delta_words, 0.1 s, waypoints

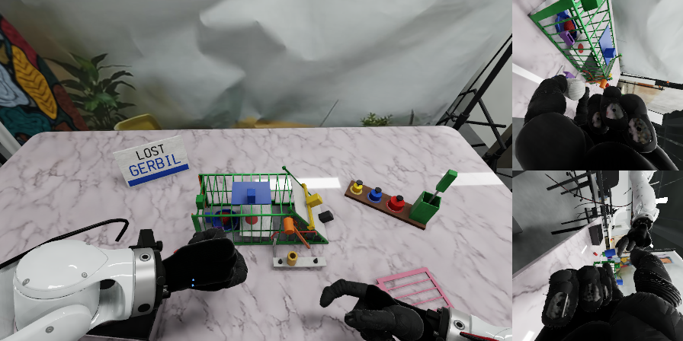R 137 471 120, -94 -33 -11, 33 -69 -64, 47, tips -11 -119 200, -13 -181 197, 4 -124 127, 12 -119 122, 28 -129 114. L -60 454 215, 2 84 54, 97 -15 20, 29, tips -27 135 186, -28 174 185, -11 135 117, 3 131 110, 8 131 91. Camera 615, 1 73 69, 100 -1 0

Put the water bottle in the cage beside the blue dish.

R right 21 down 16 away 3 tipaway 13 ccw 9 tipright 11 open 2t500500500i500500500 L left 13 down 6 away 33 tipnear 1 tipleft 5 close 16t500500500i500500500
